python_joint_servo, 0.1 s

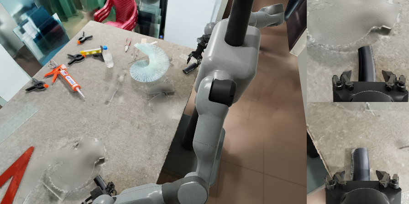R joints 46 -39 -112 112 7 -10 -52, 179 -398 37, 20 35 -92, 87 -49 1, 76. L joints 71 -28 -40 -59 -11 12 61, 369 629 35, 43 -25 -87, -51 -86 0, 75. Camera 67 662 1097, 20 -50 -84, -93 -38 0
right.servo_j([0.803, -0.677, -1.952, 1.962, 0.121, -0.178, -0.904])
right.gripper.move(0.076)
left.servo_j([1.237, -0.495, -0.693, -1.035, -0.191, 0.218, 1.064])
left.gripper.move(0.075)

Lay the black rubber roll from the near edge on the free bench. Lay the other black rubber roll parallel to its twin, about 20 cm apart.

right.servo_j([0.818, -0.668, -1.972, 1.954, 0.120, -0.182, -0.892])
left.servo_j([1.219, -0.504, -0.676, -1.023, -0.183, 0.214, 1.058])
left.gripper.move(0.074)
